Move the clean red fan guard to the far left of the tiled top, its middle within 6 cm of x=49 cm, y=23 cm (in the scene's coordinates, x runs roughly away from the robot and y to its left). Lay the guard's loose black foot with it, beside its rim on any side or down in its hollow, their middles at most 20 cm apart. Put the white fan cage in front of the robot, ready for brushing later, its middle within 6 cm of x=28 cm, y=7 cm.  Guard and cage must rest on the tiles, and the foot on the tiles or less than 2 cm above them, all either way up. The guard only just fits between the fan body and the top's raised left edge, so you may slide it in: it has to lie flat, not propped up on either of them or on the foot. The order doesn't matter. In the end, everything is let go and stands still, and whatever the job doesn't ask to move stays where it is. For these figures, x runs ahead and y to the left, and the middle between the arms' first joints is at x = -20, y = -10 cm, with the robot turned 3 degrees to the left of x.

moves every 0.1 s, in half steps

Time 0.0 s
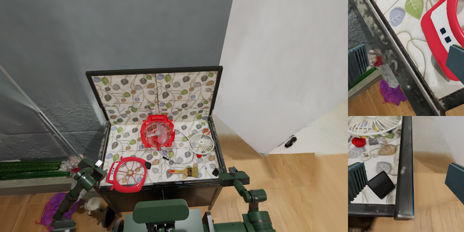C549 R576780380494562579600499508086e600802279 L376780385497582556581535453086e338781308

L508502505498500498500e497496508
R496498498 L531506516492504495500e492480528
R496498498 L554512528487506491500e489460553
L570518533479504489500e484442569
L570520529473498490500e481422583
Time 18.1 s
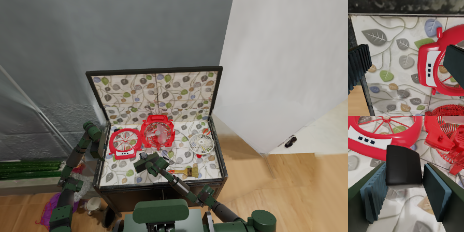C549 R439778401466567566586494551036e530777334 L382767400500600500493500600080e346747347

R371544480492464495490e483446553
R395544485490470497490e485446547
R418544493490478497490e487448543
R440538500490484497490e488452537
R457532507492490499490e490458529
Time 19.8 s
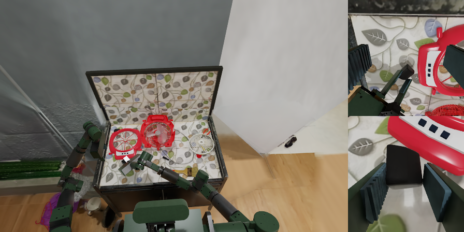C549 R411796400452574547570500571036e524761346 L382767400500600500493500600080e346747347

R496518496
R498512500
R500506500498500500514
R500502500498500500513
R500498500500500500508
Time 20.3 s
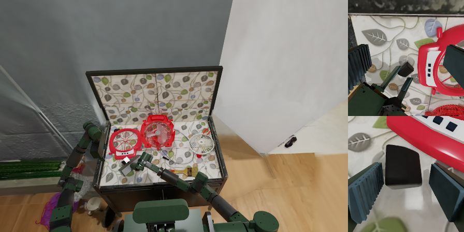C549 R410799400453575546571501571050e523762344 L382767400500600500493500600080e346747347

hold
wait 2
R507488492
R513478487
R528452472e516516497
R545428459e522520499
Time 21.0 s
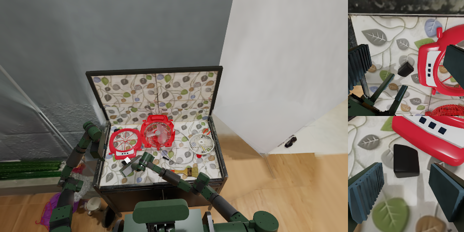C549 R413793396452575546570501571050e525764344 L382767400500600500493500600080e346747347

R549420453500500500467
R551418451500500500467
R530454474500500500484
R506490496
hold
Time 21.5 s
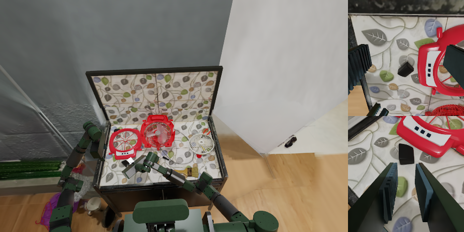C549 R422778388452575546570501571019e529765345 L382767400500600500493500600080e346747347

hold
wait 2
R500494502502500502500e500506496
R503478512503502508500e501516484
R512458527505506516500e500530470
R529444546507512522500e501542456
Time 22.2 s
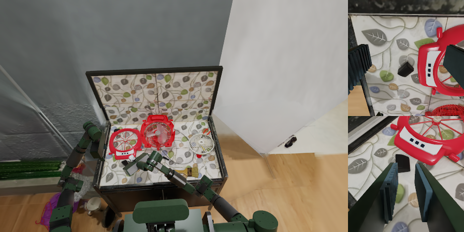C549 R424771392448569550572505569019e529770340 L382767400500600500493500600080e346747347

R560440570510518525500e502550444
R600450593511528523500e502554434
R645472608509538519500e503552426
R691502613507546510500e503552420
R730536603504550502500e503546418
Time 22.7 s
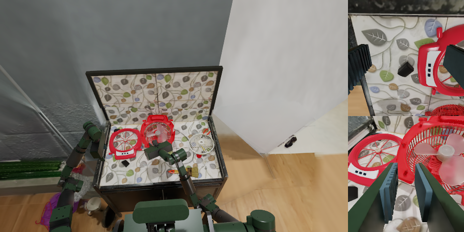C549 R462763419458555572590511543019e529783322 L382767400500600500493500600080e346747347

R757568579498554494500e505542418
R768592547495554486500e507536422
R754598514491548481500e507528430
R721592488487540481500e506522442
R670574477489530483500e505514456
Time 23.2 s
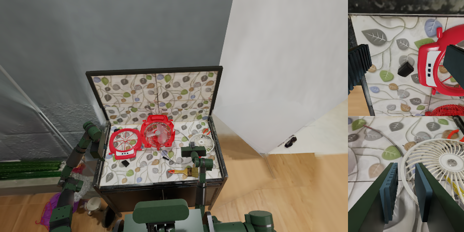C549 R527786427501562578600497500019e531791305 L382767400500600500493500600080e346747347

R598544478493518490500e504508472
R535516490496506496500e501502490
R506502498
hold
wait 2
R500504502
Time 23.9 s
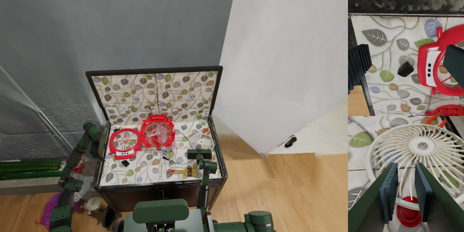C549 R536790425508564576600494495019e532792302 L382767400500600500493500600080e346747347

R500510506
R500510504e545520513
R500506500e557524516
R504506500
R502506500
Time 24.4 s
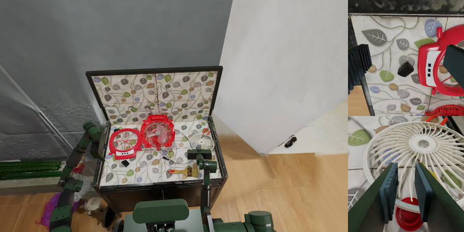C549 R536792426508564576600494495019e539795304 L382767400500600500493500600080e346747347

R500508500e536512506
R500510500e544514509
R504510498
R502510498
R500510500
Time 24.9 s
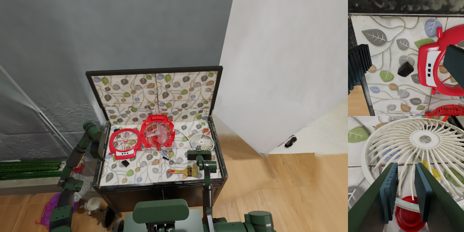C549 R537794425508564577600494495019e544797304 L382767400500600500493500600080e346747347

R500510500e526508504
R500506498500500502482e526508506
R502502500500500500482
R500500500500502500486
R500500500500500500486
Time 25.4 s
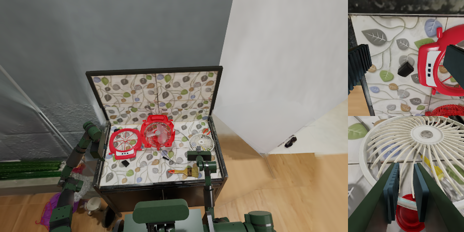C549 R536795425507564576600494495015e547798304 L382767400500600500493500600080e346747347

R500500500500500500486
R500480500506500500490
R500458500512500499490
R500444500514500499490
R500434500514498499490e511500515
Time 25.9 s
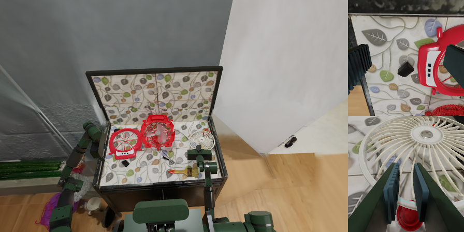C549 R536788425507559581600495495015e547798304 L382767400500600500493500600080e346747347

R490428471508498499490e499496512
R482424441
R486458461
R497490492
hold
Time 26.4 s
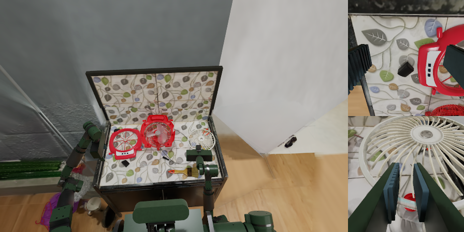C549 R533775418507556583600494496015e545798304 L382767400500600500493500600080e346747347

hold
hold
R479508479500496500490e503506482
R427526421500480500490e518522433
R371546351498464500490e534532382
R348552304494456504490e541528354
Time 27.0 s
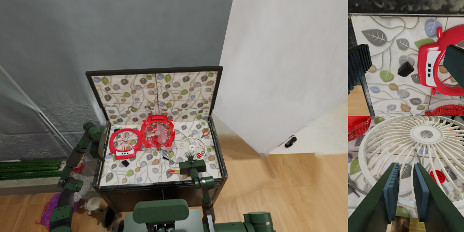C549 R514780395491556583599495514015e549801290 L382767400500600500493500600080e346747347

R363542301491456509490e541516362
R411524356493470510490e530506404
R468510440496488504490e513502461
R495506490
hold
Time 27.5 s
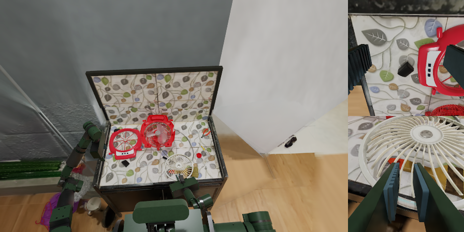C549 R499785371474559577595501531015e555803274 L382767400500600500493500600080e346747347

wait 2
R484496501502498502490e499500510
R442486504504490506490e499502542
R391478505505482512490e499502584
R356476503505476514490e500496618
R344486496503472510490e499486644
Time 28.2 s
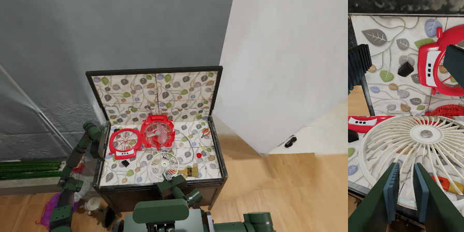C549 R473781372458553574589508545015e555802292 L382767400500600500493500600080e346747347

R348500492502472504490e500470658
R372522496500476496490e502456660
R403536508503482490490e504442657
R436548524503490486490e505434641
R468546536503498486490e505434617
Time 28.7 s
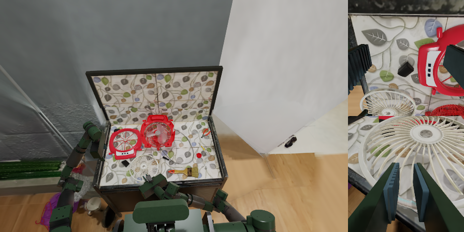C549 R446790373450556566581504558015e555790330 L382767400500600500493500600080e346747347

R487536539503502488490e502444586
R496522528503502492490e501464550
R499506512e501486518
hold
hold
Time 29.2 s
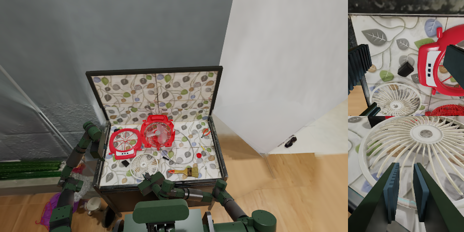C549 R445794378453557567582500557015e556784340 L382767400500600500493500600080e346747347

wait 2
R502512498
R502522496
R502526496e505538450
R502518498e500542440
R500514496
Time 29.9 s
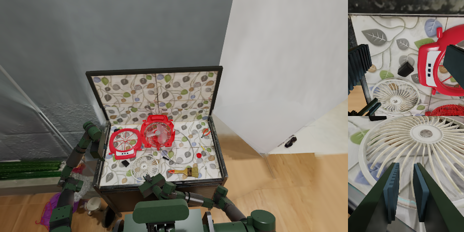C549 R446799377453558567582500557015e556789333 L382767400500600500493500600080e346747347

R500510500
R500506500498500500514e498518470
Re498516472
R500502498498500502496
hold
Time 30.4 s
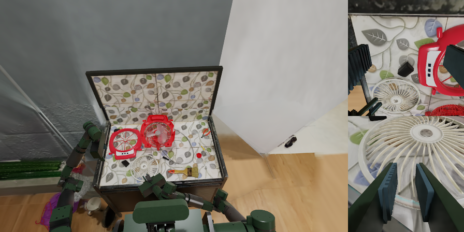C549 R445800377453558567582500558019e556791329 L382767400500600500493500600080e346747347

hold
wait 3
R500494500
R500488500
R500478498e486510475
R500470500e480512471
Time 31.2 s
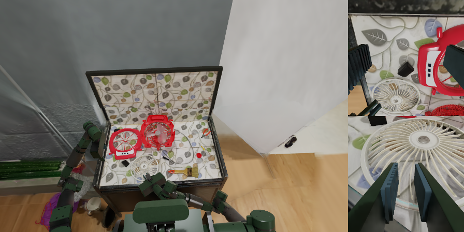C549 R446796377453558566582501558018e554792327 L382767400500600500493500600080e346747347

R524450477500500500539
R549426457500500500539
R555420453500500500522
R557420454
R532456474e492500493
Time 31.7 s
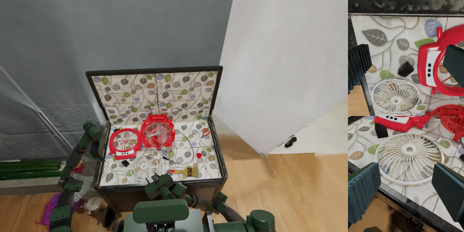C549 R458778367453558567582500557057e553792327 L382767400500600500493500600080e346747347

R504490494e497504490
hold
hold
hold
hold
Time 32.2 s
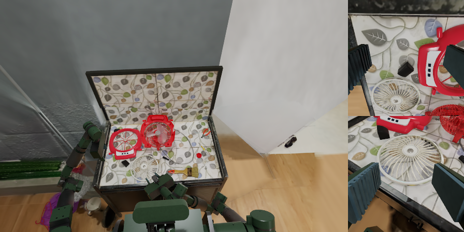C549 R458777367453558566582501558057e552792326 L382767400500600500493500600080e346747347

hold
hold
hold
hold
hold
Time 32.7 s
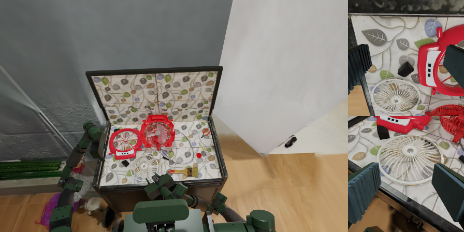C549 R458777367453558566582500558057e552792326 L382767400500600500493500600080e346747347

hold
hold
hold
hold
hold
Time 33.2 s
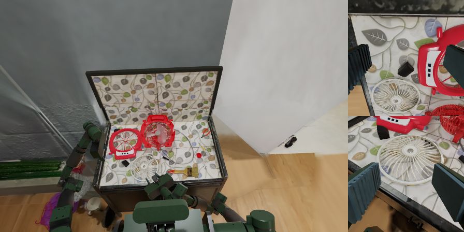C549 R458777367453558566582500558057e552792326 L382767400500600500493500600080e346747347

done
